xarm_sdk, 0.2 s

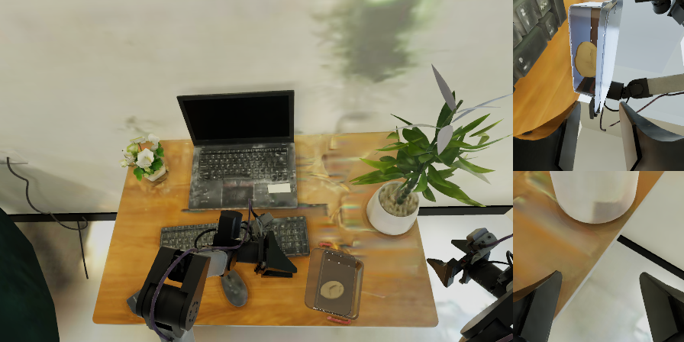R 323 -390 60, 76 57 -32, 60 -80 -1, 83. L 259 5 67, 1 -96 -26, 1 -26 96, 42. Camera -1 -3 1019, 50 10 -86, 6 -99 -8
right.set_servo_cartesian([322.6, -390.4, 60.4, -177.8, -71.0, 34.7])
right.set_gripper_position(812)
left.set_servo_cartesian([258.6, 5.3, 67.5, 105.3, 0.6, 0.8])
left.set_gripper_position(407)

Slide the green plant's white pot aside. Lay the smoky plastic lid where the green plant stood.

right.set_servo_cartesian([329.4, -387.5, 74.4, -180.5, -76.0, 38.1])
right.set_gripper_position(817)
left.set_servo_cartesian([246.2, 9.4, 74.0, 104.3, 1.0, 0.2])
left.set_gripper_position(414)
